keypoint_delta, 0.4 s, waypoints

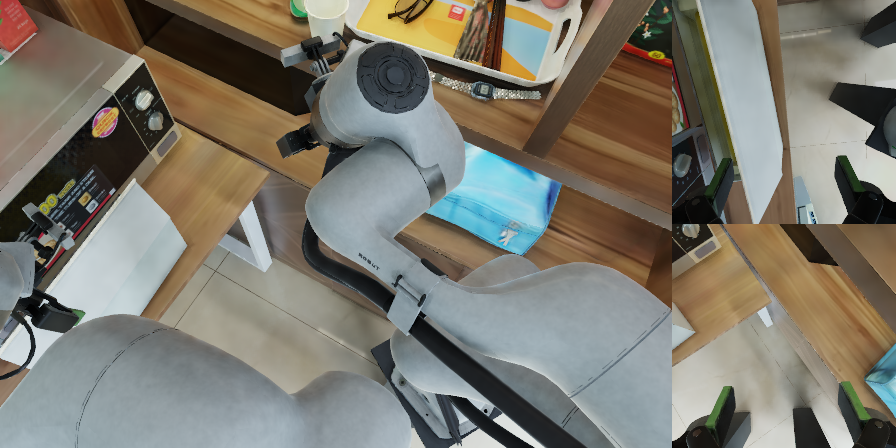R -26 634 459, -23 87 44, 89 1 46, 85. L -426 716 212, 9 98 16, 82 2 -57, 85. Camera 1037, 0 90 43, 100 0 0

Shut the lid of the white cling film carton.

L494500504507495494520500511
